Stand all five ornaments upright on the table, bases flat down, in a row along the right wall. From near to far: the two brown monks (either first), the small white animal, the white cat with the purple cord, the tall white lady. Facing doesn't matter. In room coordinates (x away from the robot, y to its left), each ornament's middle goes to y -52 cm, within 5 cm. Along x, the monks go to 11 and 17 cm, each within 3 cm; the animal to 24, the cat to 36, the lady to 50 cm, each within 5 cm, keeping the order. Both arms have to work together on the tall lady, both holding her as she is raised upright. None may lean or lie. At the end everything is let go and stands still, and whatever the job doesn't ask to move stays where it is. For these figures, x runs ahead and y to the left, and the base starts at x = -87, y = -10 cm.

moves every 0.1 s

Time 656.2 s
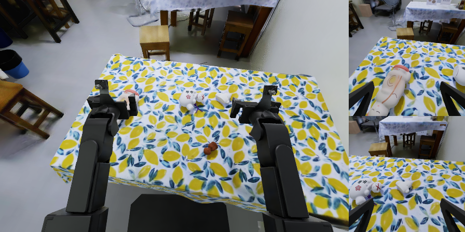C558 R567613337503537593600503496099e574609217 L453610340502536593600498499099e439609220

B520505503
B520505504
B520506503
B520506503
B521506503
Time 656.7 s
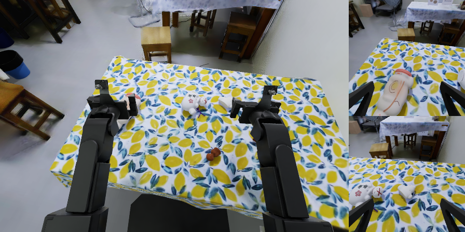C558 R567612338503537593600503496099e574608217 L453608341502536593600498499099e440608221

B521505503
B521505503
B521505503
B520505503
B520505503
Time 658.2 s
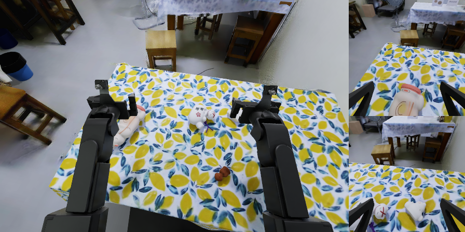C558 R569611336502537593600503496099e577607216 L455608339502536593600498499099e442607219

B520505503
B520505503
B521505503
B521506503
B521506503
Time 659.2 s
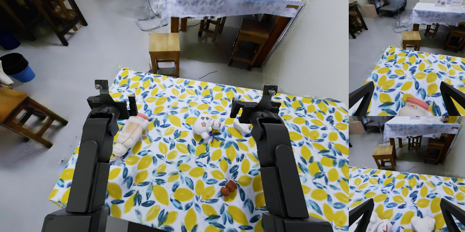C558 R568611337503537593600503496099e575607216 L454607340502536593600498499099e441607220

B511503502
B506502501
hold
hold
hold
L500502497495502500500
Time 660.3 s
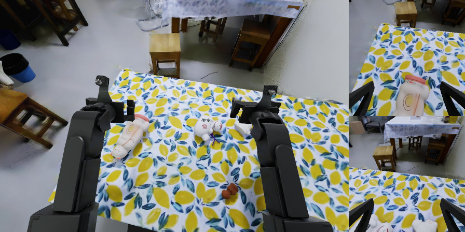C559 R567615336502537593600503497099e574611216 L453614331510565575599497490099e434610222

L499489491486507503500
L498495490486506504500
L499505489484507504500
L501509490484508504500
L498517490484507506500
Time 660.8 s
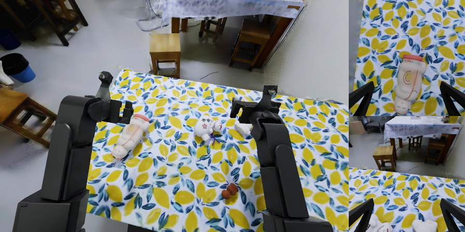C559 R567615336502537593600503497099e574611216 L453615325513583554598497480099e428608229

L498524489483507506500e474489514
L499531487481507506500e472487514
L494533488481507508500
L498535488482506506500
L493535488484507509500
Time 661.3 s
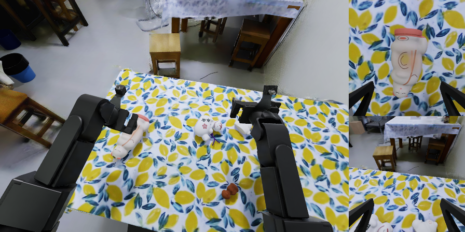C559 R567615336502537593600503497099e574611216 L454628318511596525595497470099e413601237

L493525493489504507500
L496520495492503505500
L498517495493503503500
L496518495492502504500e487487515
L494515496494502504500e486486517
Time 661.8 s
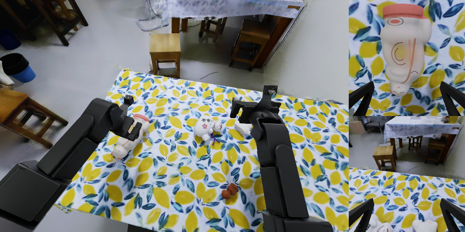C559 R567615336502537593600503497099e574611216 L455639313506599508593497465099e407595244

L492511499496503505500
L494508498497501503500
L497508498497500502500e491489512
L498507499497500502500e489486516
L492507500497502504500
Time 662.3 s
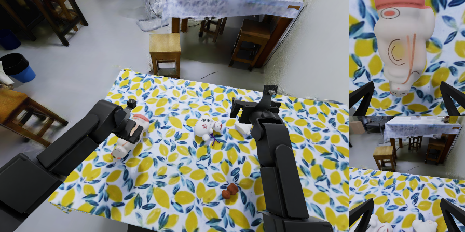C559 R567615336502537593600503497099e574611216 L454642312502600502592499462099e403590251

L494508499497501503500
L496508498497501502500e493489512
L497505500e492489511
L491500503500501503500
L493501502
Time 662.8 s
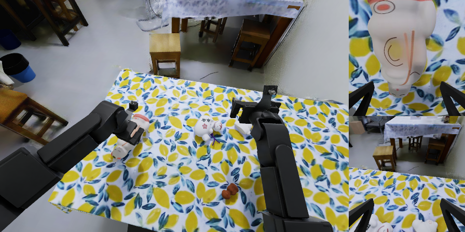C559 R567615336502537593600503497099e574611216 L455645311501600499591498459099e401587254

L494501502
L494501502
L495500502
L497500502
hold
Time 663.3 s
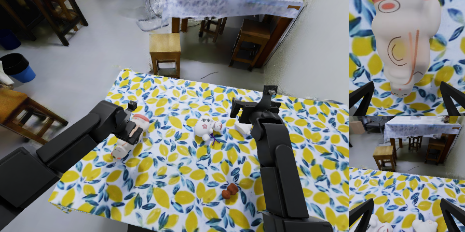C559 R567615336502537593600503497099e574611216 L453645311500600499592499460099e401587254

hold
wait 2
L500509501
L499518502
L500524500
L502523498e501497509
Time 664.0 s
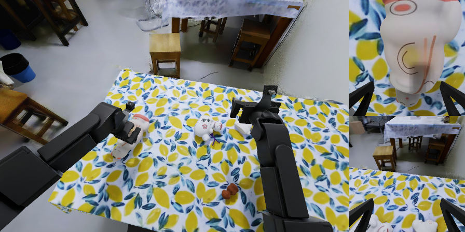C559 R567615336502537593600503497099e574611216 L451650314500600501592501462099e401587254

L506521495e501496510
L504516496499503500500
L500513498
L500511498
L503510498e501498506
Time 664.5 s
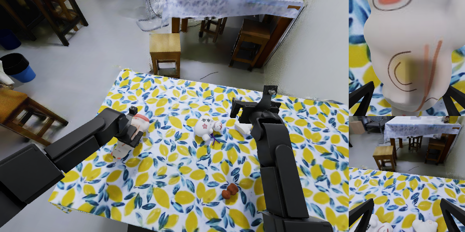C559 R567615336502537593600503497099e574611216 L452657313500600501592500461099e401586257

L504510497e501498508
L502509497
L499509497
L500507497
L502504496
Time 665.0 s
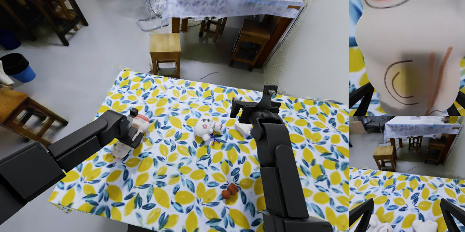C559 R567615336502537593600503497099e574611216 L451659314500600501592501461099e402585259

L504502496
L505502496
L505502496
L505502496
L504502497
L504501498
L503501498
L502501499
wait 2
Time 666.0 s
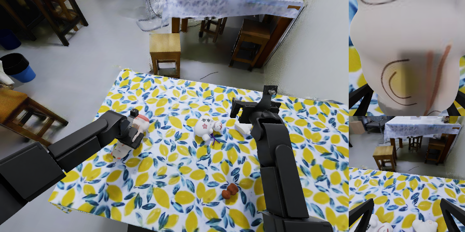C559 R567615336502537593600503497099e574611216 L452660313500600500592500460099e402585259

R500501500500500500478 L500500499500500500460
R500501500500500500478 L500500500500500500460
R501501500500500500489 L500500501500500500460
L500501501500500501460
L500501500500500501460
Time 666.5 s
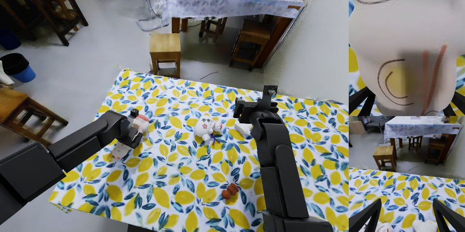C559 R567615336502537593600503497077e574611216 L452660313500600500592500460089e402585259

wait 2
L500487499500501500490
L500474500500503501490
L504467504503511502490
L503465511506517503490
L504469514507520503490e488475521
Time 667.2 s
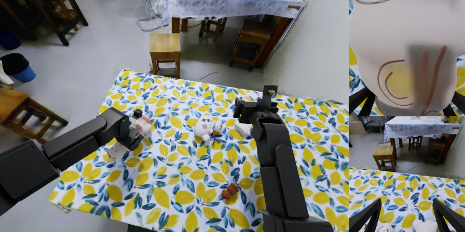C559 R567615336502537593600503497077e574611216 L453652311495600499584503446089e399582261

L504475513506520503490e490475522
L503479510506520504490
L505483507506519504490
L507482507506520503490
L508481510507520502490e496481517
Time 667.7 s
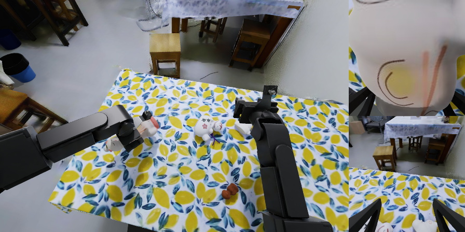C559 R567615336502537593600503497077e574611216 L456647312490599508559512420089e397574268

L509481511507519502490e496480518
L508480511507520503490
R494500500496500502500 L512483507507520502490
R488499499491500505500 L513483507507519501490
R480490501489499508500 L515483508507519500490
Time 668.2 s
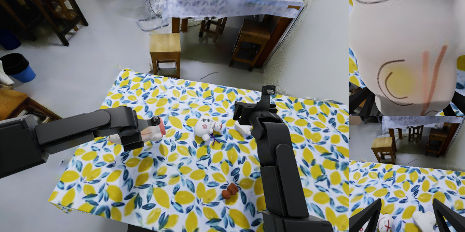C559 R566618335501549587600505496077e574611217 L461642313490598519527521406089e397569275

R473482504489498510500 L515483509508520500490
R468480505489497511500 L517483507508520500490
R467482504488497512500 L519483506507519499490
R468484503487496512500 L522484506507519498490
R467484504487495512500e493499532 L523484507508520498490
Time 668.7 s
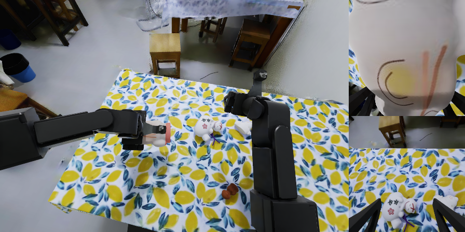C559 R553614334487570570597523495077e567612229 L467639314497595531493531405089e398565279

R469485504487495511500e499497533 L522486506507520498490
R470488503487493509500 L523486505507520497490
R472491503487493509500 L522487506507520497490
R472495502486494510500 L522487505507520496490
R470499502487494510500e510493529 L521487505507520496490
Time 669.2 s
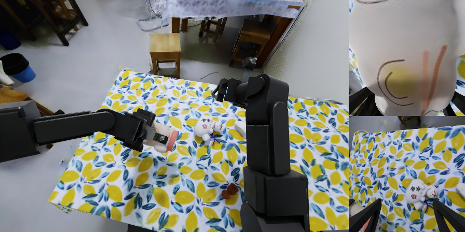C559 R542609334470581551593537497077e565611242 L473637315509592538465539415089e399562282

R472501502488493509500e542485534 L521487504507520496490
R480504501487490504500 L520487504506520496490
R487505502486491503500 L519487503506520495490
R478504502486491506500 L519486504506520495490
R476506500486490506500 L517487502505520495490
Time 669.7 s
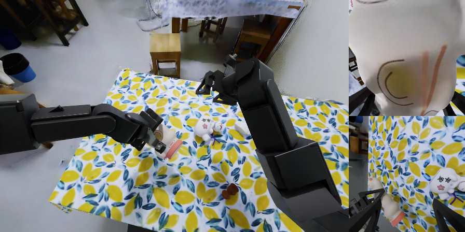C559 R526608334446581522583556499077e583601261 L482635315531587538438549438089e400557285

R479508500485490506500e515479531 L516487503506519495490
R481509501485490506500e512479530 L516487503505519495490
R483509503486490506500 L517488502505519494490
R482510503486490506500 L515487503505519494490
R479510501486490507500e498483525 L514489502504519494490
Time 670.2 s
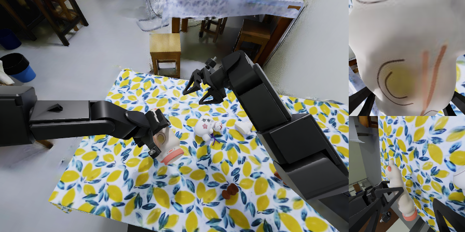C559 R514610332432573490573568499077e587593273 L489633313551581528426558467089e401553289

R482509502489490505500 L512490504504517495490
R490508503493494502500 L507492507503509497490
R497507503496499500500 L507492508503510497490
R495504498e509489509 L512491506503516495490
R495500499e512485511 L509491507503510496490
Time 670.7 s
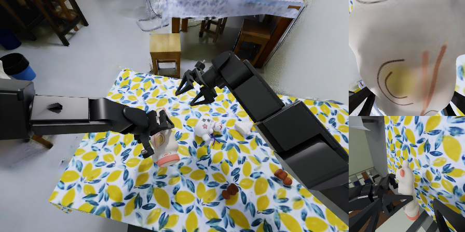C559 R508612332429567479569573499077e587588279 L492632312561577516424563486089e402549291

R504502501501499497500 L510492508503509496490e504499504
R507501503 L512492505502512496490
R502500501e511489507 L513492505502511495490
Re513484510 L514491506503512495490
R506502501500499497500 L511491506502512496490
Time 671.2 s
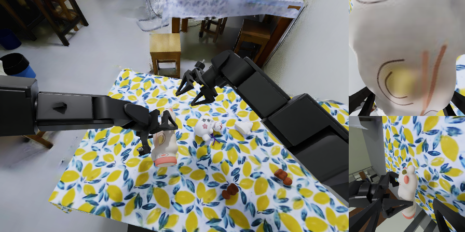C559 R509612333430568479570572500077e591583282 L495631311568574505426568500089e403549292

R502501501 L511491507502511496490
R498502498 L509492508502506497490
R498501499e507491505 L506493508
R498501498e507491505 L505493506
R504502502 L506492506
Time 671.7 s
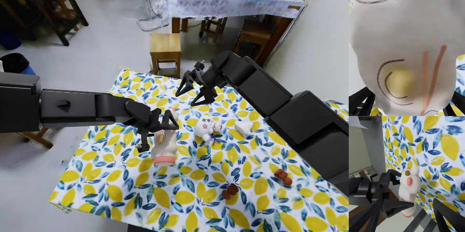C559 R509612332430568478570571500077e592581284 L497630312569572498428569507089e405548294

R502499502 L506492506
L505493505
L503495503
L502497502
L502498502
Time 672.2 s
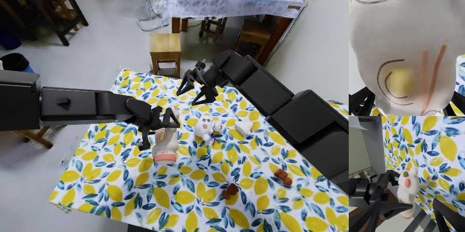C559 R510612333430569479570571499077e593580284 L498629313570571499429570508089e405548294

hold
hold
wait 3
R494507498
R488513497
R481520493
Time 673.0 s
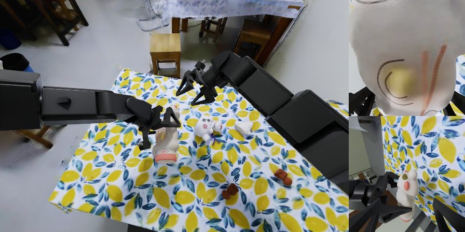C559 R509613334431569481571571500077e592580284 L498629313570571499429570508089e405548294

R478523492e489503504
R475523488e488503504
R485516491
R487509497
R486509496
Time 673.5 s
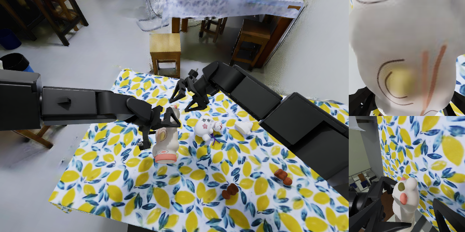C559 R503620331431569480571571499077e590581285 L498629313570571499429570508089e405548294

R485510494
R486510495
R488511494e493502502
R488512493e493502502
R489510493
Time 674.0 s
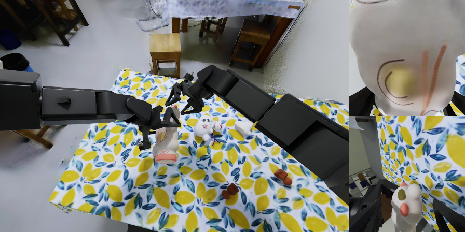C559 R500623330431569480571570499077e588581286 L498629313570571499429570508089e405548294

R490508497
R490505496
R491503496
R493503497
R493503496
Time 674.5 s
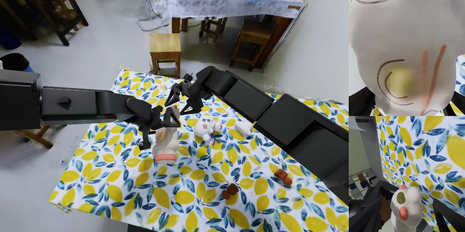C559 R499624330431569480571571499077e587582286 L498629313570571499429570508089e405548294

R493503497
R494502497
R497503498
R499503498
R499502498
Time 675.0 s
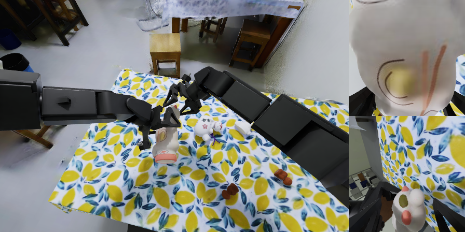C559 R498624330431569479571571499077e586582286 L498629313570571499429570508089e405548294

hold
hold
hold
hold
R500500500501500500460
R500500500501500500460
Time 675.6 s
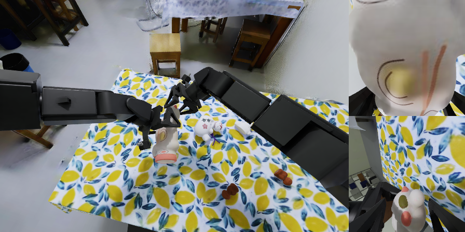C559 R497625330431569480571571499063e586582286 L498629313570571499429570508089e405548294

R500500499500500500460
R500500499500500501460
R500500499500500501460
R500500499500500501460
R506494500504500500490 L506497500505500500490
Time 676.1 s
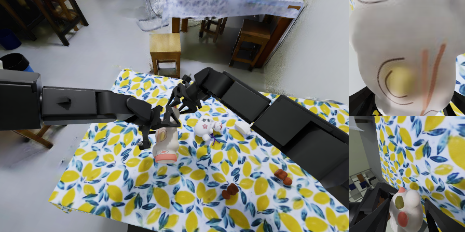C559 R498625330431570481571570499051e587582285 L498629314570571500429570509089e406548295

R512487501509500500490 L512493502510500500490
R517475499516499500490 L521485501515500499490
R522469499520499501490 L526481501519501499490
R514477497513498501490 L520485499512502499490
R515479496513499500490 L520485499511502499490
